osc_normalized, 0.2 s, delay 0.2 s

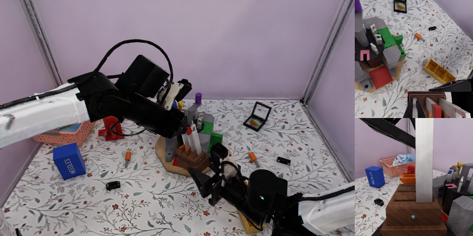R 211 -36 188, 71 70 -4, 71 -71 1, 52. L 265 8 267, 34 -63 -70, -68 -68 27, 6. Camera -171 12 679, 76 2 -65, 2 -100 0

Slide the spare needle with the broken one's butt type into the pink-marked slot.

[0.000, 0.004, -0.002, 0.000, 0.000, 0.000, 0.75, 0.003, 0.010, 0.103, 0.023, -0.017, 0.004, 0.96]
